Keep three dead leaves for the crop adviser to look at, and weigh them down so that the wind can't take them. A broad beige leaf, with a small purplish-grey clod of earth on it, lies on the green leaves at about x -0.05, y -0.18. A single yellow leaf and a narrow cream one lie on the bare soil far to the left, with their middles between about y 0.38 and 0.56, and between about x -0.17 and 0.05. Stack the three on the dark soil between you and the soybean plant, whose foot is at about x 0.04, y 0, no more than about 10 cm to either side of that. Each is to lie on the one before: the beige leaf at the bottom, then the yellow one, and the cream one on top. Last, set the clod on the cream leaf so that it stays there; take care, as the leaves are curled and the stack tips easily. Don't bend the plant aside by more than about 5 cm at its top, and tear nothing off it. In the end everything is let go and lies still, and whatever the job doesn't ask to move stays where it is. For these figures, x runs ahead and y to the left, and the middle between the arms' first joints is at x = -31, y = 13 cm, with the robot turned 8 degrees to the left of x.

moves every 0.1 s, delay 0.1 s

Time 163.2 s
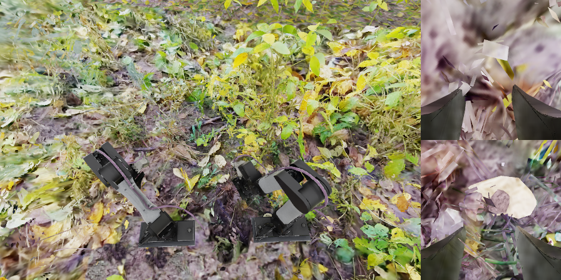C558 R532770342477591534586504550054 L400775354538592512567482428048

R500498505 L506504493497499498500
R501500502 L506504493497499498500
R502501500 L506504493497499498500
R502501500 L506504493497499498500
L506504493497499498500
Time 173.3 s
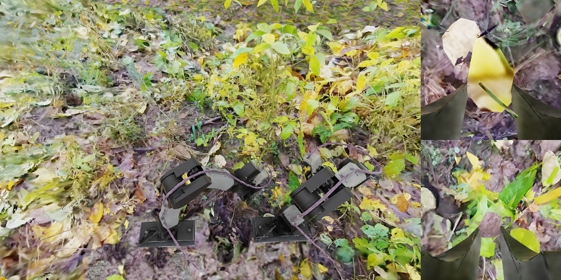C558 R592734338455579542572504569020 L533759337545588517549492413047

R506495508503500500500 L508507501502498502500
R506495508503500500500 L508508501502498502500
R506495508503500500500 L507508501502499502500
R504496506 L507508501502499502500
R502498504 L505507501502498502500
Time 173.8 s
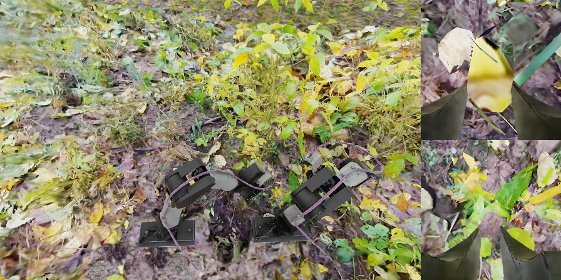C558 R593734339456579543572502569020 L537759337545587518549493413047

R501499502 L502507501502498502500
L500507501502498503500
L499507501502499503500
L499507501502499502500
L498507500501499502500
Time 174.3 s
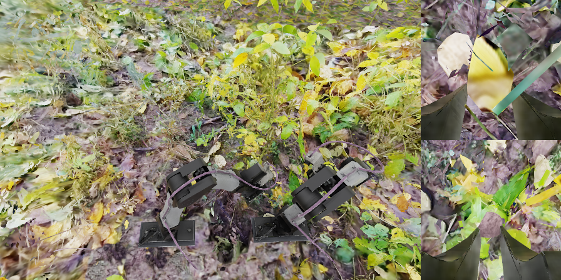C558 R594733340455578544572502569020 L538759337545587519550494413047

L498506500
L498504500
L499502500
hold
hold
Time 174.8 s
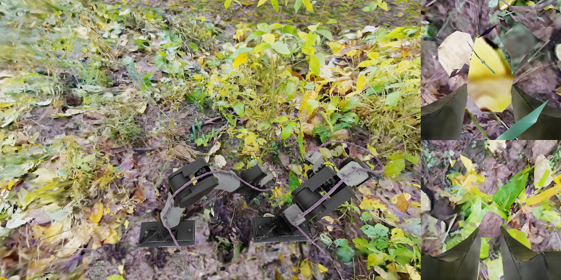C558 R594733340455578544572502569020 L538761337543588520550495414047

hold
L496507504500499500500
L492514510500498500500
L484522514500496502500
L478526515499496503500
L478523512499497503500
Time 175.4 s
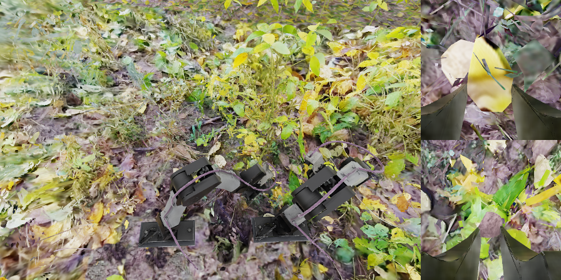C558 R594733340455578544572502569020 L539763340545586523552495414047

L481520510499498503500
L484517507
L485516506499499503500
L486512503
L488511501
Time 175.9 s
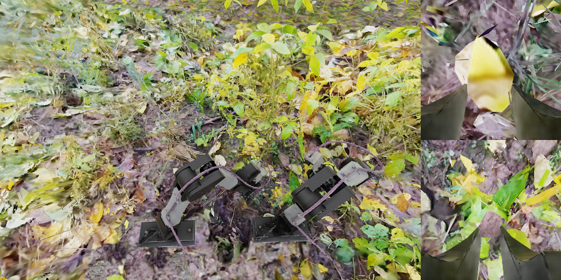C558 R594733340455578544572502569020 L535770345543587525556496418047

L490511501
L489512500
L488514499
L489514499
L490513499
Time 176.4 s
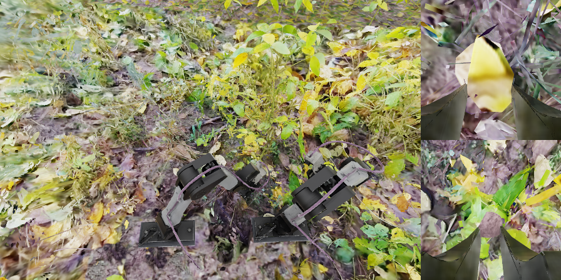C558 R594733340455578544572502569020 L534772345543587525557496418047

L489510499
L490507499
L490505500
L490504500
L490504500
L490505499
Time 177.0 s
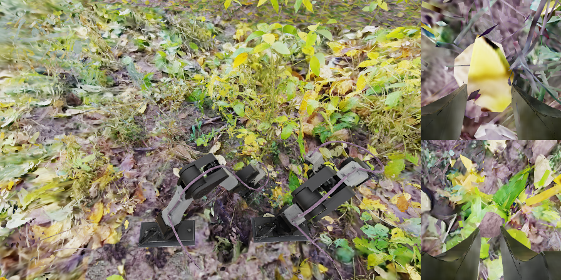C558 R594733340455578544572502569020 L534775345542587525557496418047

L493504499
L496502499
L498501500
hold
hold
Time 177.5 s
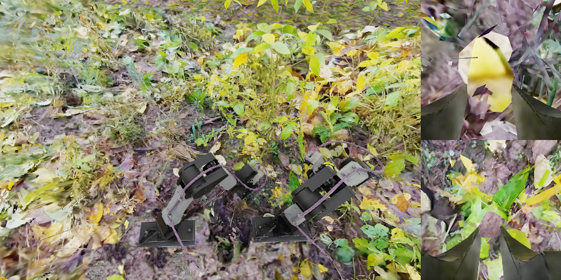C558 R594733340455578544572502569020 L532776346541588525556497417047

hold
hold
L500500499500500499522
L500500499500500499522
L501500499500500500513
L502499500
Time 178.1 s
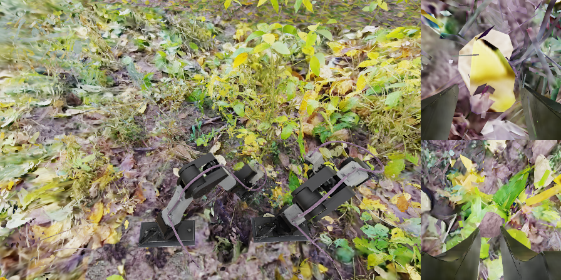C558 R594733340455578544572502569020 L531776346541588525556497417068

L502499500
L502498500
L502492500
L502486500
L502477500
L505467502501500497500
